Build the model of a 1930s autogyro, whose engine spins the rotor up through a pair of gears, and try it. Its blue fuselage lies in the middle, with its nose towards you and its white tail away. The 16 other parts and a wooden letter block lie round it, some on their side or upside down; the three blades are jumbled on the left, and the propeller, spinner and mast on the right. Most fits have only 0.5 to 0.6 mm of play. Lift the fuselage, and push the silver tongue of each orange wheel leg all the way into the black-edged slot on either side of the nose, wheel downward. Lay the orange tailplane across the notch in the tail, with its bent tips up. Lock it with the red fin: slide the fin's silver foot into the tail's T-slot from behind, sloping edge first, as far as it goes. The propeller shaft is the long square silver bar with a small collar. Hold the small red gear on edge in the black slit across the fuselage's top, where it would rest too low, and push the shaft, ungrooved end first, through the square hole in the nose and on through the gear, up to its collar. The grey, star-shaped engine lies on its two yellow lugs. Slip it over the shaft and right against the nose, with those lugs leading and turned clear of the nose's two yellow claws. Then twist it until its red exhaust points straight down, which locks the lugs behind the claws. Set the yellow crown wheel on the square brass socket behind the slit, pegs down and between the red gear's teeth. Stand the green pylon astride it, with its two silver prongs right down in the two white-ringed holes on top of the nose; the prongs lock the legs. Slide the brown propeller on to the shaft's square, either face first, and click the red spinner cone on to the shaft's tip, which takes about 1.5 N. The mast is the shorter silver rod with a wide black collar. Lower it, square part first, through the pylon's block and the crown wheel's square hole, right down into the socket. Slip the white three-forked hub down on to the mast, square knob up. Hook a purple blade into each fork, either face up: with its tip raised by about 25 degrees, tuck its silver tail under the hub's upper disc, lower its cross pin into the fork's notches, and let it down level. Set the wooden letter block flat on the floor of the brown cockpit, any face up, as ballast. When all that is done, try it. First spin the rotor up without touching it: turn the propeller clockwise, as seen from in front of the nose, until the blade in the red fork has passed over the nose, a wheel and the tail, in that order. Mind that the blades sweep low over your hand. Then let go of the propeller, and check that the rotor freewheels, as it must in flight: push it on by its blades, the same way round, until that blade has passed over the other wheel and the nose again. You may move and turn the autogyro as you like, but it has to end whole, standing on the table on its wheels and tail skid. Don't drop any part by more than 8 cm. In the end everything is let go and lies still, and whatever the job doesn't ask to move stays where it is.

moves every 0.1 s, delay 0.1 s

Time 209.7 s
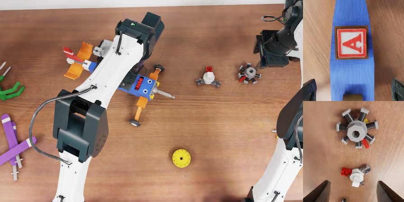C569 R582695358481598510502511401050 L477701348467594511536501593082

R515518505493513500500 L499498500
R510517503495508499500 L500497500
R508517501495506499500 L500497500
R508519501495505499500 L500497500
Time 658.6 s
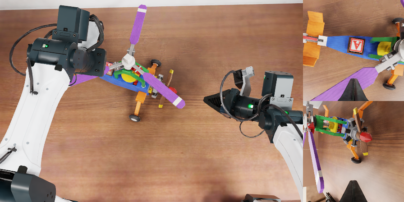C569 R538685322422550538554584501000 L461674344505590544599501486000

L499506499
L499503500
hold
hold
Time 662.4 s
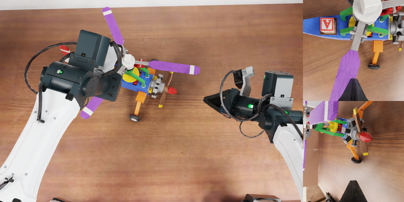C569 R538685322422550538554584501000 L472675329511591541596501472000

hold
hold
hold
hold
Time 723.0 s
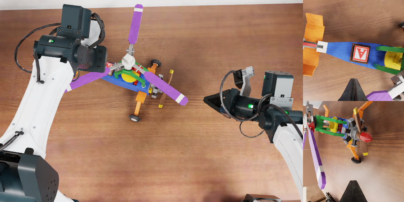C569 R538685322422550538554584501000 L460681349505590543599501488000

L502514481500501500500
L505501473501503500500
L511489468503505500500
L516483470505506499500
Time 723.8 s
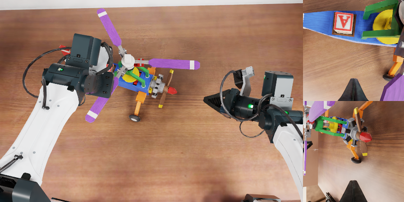C569 R538685322422550538554584501000 L465688334507592540598501480000

L516490487503506500500
L516489489503506500500
L513480491503505500500
L510471491503504500500
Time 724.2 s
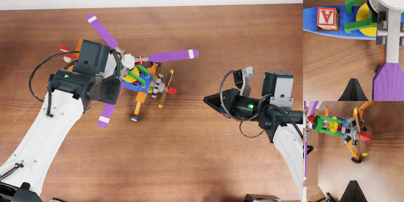C569 R538685322422550538554584501000 L470688330510592539597501474000

L506459495503503499500
L506446502506502498500
L506454505508501498500
L505470504507501498500
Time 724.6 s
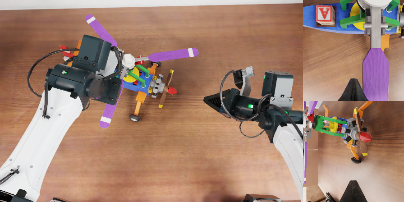C569 R538685322422550538554584501000 L471679329510592538596501473000

L504481500504501499500
L504483499504501499500
L504482500504501499500
L504482501505501499500
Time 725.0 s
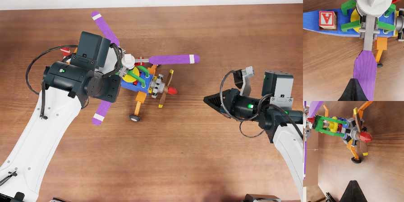C569 R538685322422550538554584501000 L471678329510592538596501473000

L503485501504501499500
L502490500503501500500
L501495500
L500498499
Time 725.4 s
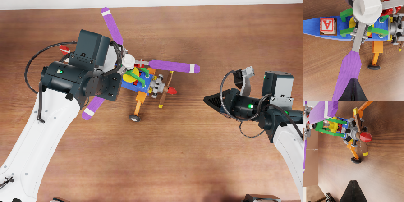C569 R538685322422550538554584501000 L472675329511590541596501472000

hold
hold
hold
hold
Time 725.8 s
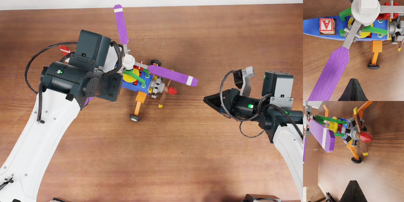C569 R538685322422550538554584501000 L472674329511591541596501472000

hold
hold
hold
hold
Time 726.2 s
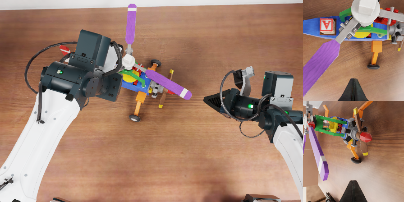C569 R538685322422550538554584501000 L472674329511590541596501472000

hold
hold
hold
hold
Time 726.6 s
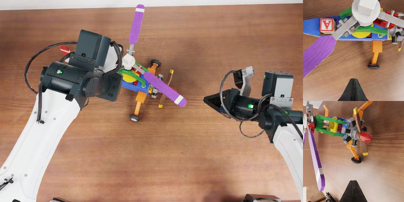C569 R538685322422550538554584501000 L472674329511590541596501472000

hold
hold
L492490509500497500500
L485480517500494500500
L481487525501493500500
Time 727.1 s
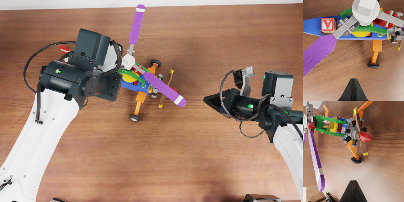C569 R538685322422550538554584501000 L471669330511590543596501473000

L479506526498492500500
L481519521496493501500
L486518518496495501500
L490515516498496500500
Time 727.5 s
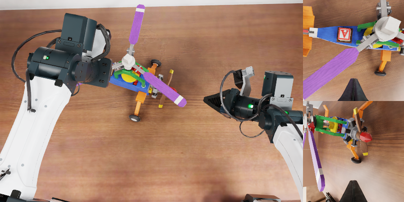C569 R538685322422550538554584501000 L466669335508590543598501480000

L491514514499497500500
L492516512498497500500
L493518509497498500500
L493521509497498500500
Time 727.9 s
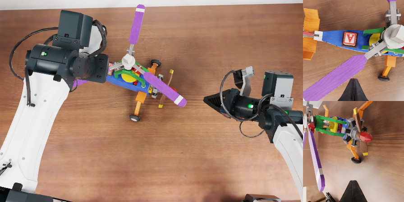C569 R538685322422550538554584501000 L464669338507589545599501483000

L493522508497498500500
L493524506495498500500
L495526502494499501500
L496525501494499501500
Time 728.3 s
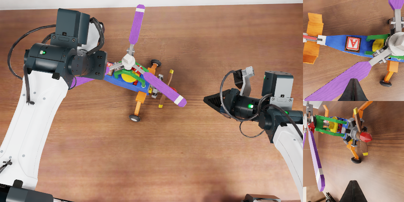C569 R538685322422550538554584501000 L462669341507588547599501485000

L497523500494499501500
L497522500494499501500
L497522500494499501500
L497522500495499501500
L497519500495499500500
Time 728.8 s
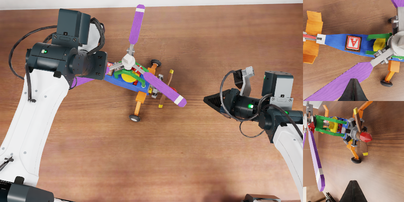C569 R538685322422550538554584501000 L462672341506589545599501485000

L497511500
L498504501
hold
hold
